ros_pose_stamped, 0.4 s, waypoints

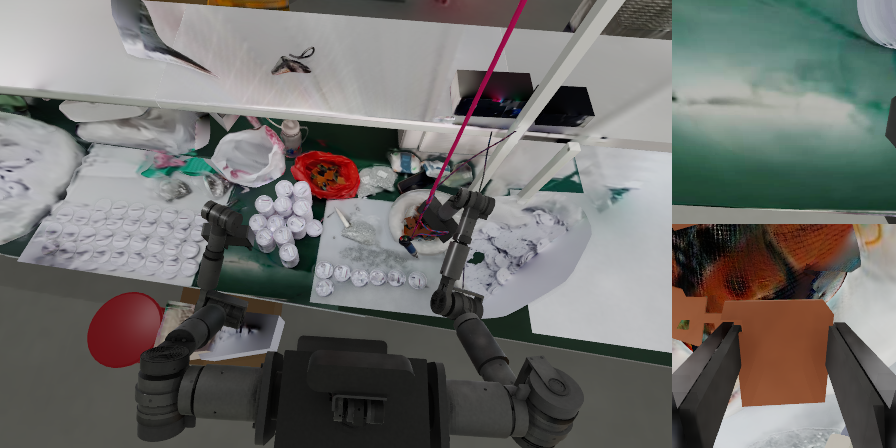R 568 -283 72, 6 9 -99, -79 -61 -10, 31. L 451 408 95, 0 -2 -100, -1 -100 2, 80. Camera 38 39 1289, 40 2 -92, 6 -100 1
right_pose: {position: {x: 0.5680, y: -0.2826, z: 0.0724}, orientation: {x: -0.897, y: 0.438, z: -0.008, w: 0.053}}
right_gripper: {position: 0.0309}
left_pose: {position: {x: 0.4506, y: 0.4078, z: 0.0948}, orientation: {x: 1.000, y: -0.007, z: 0.000, w: 0.009}}
left_gripper: {position: 0.0800}

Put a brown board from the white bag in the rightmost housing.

right_pose: {position: {x: 0.5243, y: -0.3183, z: 0.0746}, orientation: {x: -0.815, y: 0.571, z: 0.050, w: 0.084}}
right_gripper: {position: 0.0236}
left_pose: {position: {x: 0.4507, y: 0.4079, z: 0.0949}, orientation: {x: 1.000, y: -0.007, z: 0.000, w: 0.009}}
